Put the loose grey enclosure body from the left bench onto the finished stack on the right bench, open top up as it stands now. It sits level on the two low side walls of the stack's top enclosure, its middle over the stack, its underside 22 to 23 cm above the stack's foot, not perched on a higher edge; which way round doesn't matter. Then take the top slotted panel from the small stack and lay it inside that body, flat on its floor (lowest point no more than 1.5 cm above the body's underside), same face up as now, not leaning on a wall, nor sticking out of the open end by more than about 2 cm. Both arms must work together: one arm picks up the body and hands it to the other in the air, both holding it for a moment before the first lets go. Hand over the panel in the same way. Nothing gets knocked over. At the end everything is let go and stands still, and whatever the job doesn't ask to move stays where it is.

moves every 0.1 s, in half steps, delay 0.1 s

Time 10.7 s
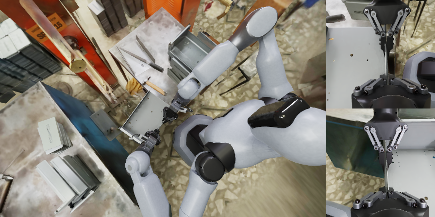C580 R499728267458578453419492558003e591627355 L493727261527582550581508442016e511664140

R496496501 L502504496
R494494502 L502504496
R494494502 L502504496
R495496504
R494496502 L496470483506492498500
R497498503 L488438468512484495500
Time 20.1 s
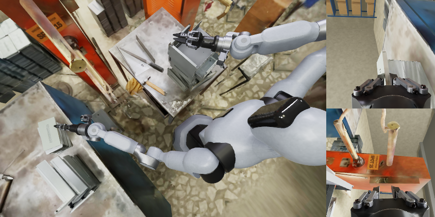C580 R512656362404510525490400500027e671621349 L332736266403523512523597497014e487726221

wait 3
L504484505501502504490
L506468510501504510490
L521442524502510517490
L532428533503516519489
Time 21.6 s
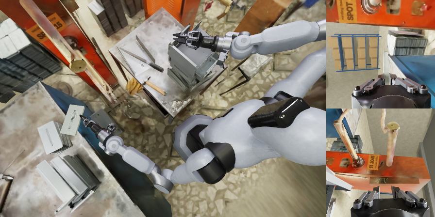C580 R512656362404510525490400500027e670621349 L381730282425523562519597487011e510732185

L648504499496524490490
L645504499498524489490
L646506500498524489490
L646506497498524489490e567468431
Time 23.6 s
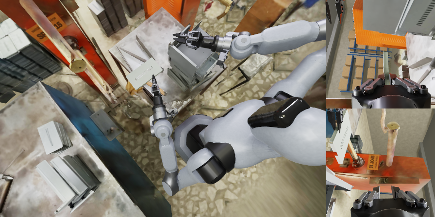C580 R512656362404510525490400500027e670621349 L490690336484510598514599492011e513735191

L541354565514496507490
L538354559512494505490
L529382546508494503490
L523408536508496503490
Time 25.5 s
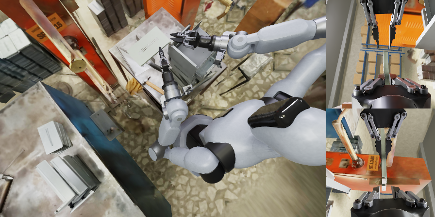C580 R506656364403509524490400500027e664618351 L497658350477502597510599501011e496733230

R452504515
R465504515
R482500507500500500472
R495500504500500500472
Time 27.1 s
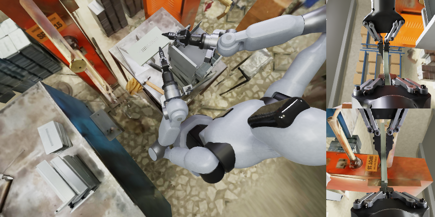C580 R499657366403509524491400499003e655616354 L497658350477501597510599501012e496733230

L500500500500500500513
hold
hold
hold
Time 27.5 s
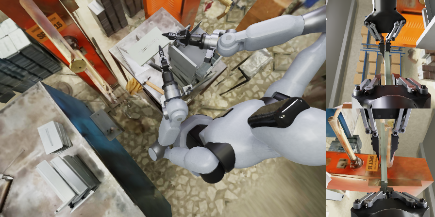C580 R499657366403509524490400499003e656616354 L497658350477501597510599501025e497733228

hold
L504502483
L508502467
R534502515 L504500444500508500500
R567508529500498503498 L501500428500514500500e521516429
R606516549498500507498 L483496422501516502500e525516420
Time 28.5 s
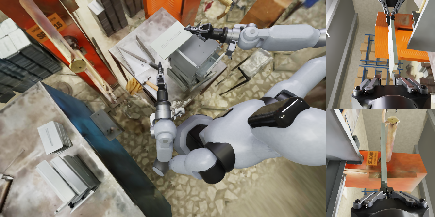C580 R532662378402505520495400499002e689650341 L497658329497501600510599499025e502736209

R636512568496502511498 L489502494
R632508563498500513498 L496502498
R636506568499502511498
R618536562498502507498
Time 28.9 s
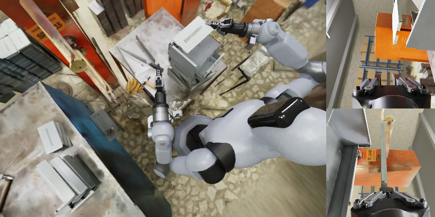C580 R558665390402499518501400500002e700693324 L496658328496501600510599499025e503736207

R597562554497502505498
R557586535
R528592523
R507594508
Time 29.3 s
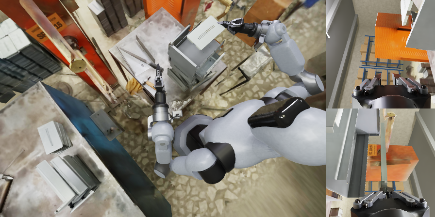C580 R571680397402497519503400500002e700704314 L496658328496501600510599499025e503736207

R501590507e500510484
R498568504e505496493
R498556501
R500528500
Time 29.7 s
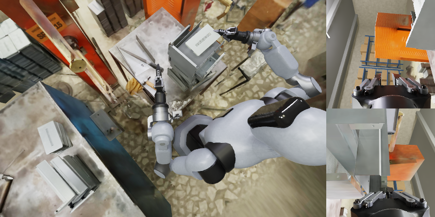C580 R571695398402497519503400501003e699706311 L496658328496501600510599499025e503736207

R501510502e504494499
Re504492502
R500504500
R500504500
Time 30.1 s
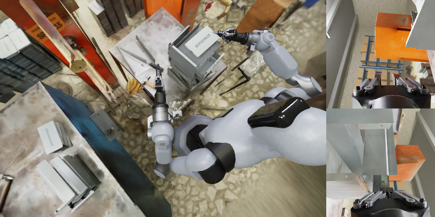C580 R571695398402496519504400501003e699706311 L496658328496501600510599499025e503736207

hold
hold
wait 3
R499506498
R499514498
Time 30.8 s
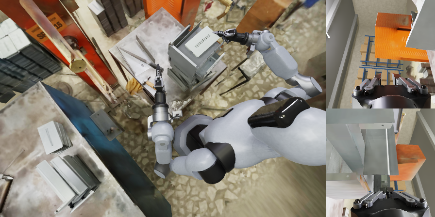C580 R571696398402497519503400501003e699706311 L496658328496501600510599499025e503736207

R496520498501498502498
R496524498e510474512
R497520500e519458515
R499522498
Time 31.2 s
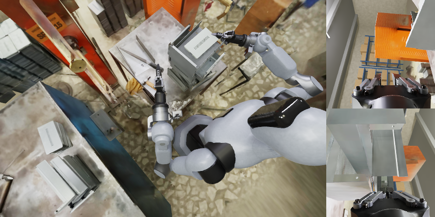C580 R570700397402496518504400500003e700704312 L496658328496501600510599499025e503736207

R500512500502498499514
R501502502500500500509e504490505
R501498502500500500506e504490505
hold
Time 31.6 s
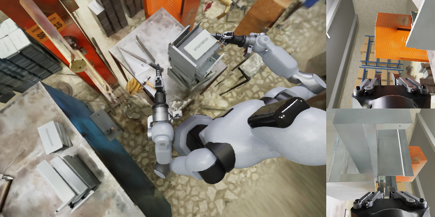C580 R570701397402496518504400501011e701701313 L496658328496501600510599499025e503736207

hold
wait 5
R507502499
R516504497
R534502502500504500500e518472484
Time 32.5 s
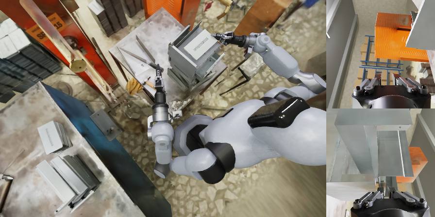C580 R572701397402496517504400500011e703700312 L496658328496501600510599499025e503736207

R548502506500506500500e526464478
R558496518499514498500
R567488532500520500500
R555486527500516500500e516484467
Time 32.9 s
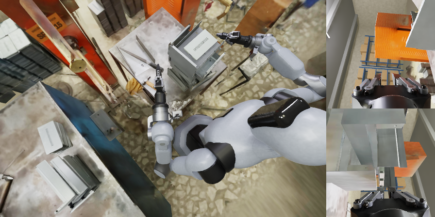C580 R583700401404496526504400500011e706696307 L496658328496501600510599499025e503736207

R540490518500512500500e515472481
R517496507
R504498502
hold
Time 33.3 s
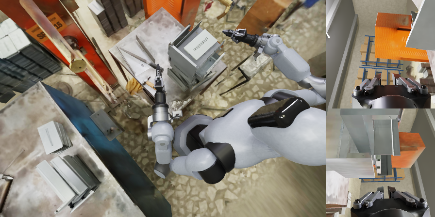C580 R588699403405496531504400500011e708694303 L496658328496501600510599499025e503736207

hold
hold
hold
hold
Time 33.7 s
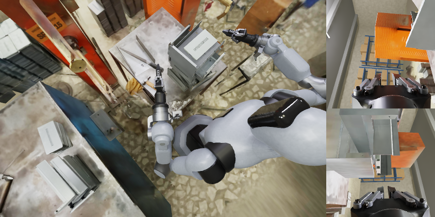C580 R588699403405496531504400500011e708694303 L496658328496501600510599499025e503736207

hold
hold
hold
hold
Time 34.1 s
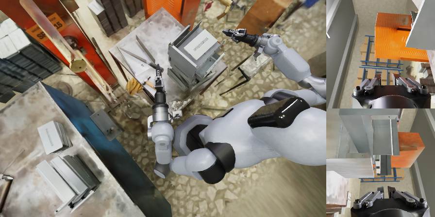C580 R588699403405496531504400500011e708694303 L496658328496501600510599499025e503736207

hold
hold
hold
hold
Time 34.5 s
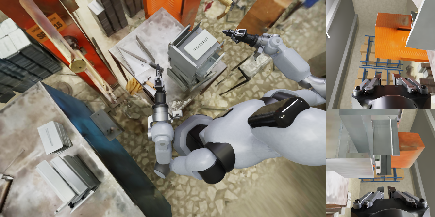C580 R588699403405496531504400500011e708694303 L496658328496501600510599499025e503736207

done
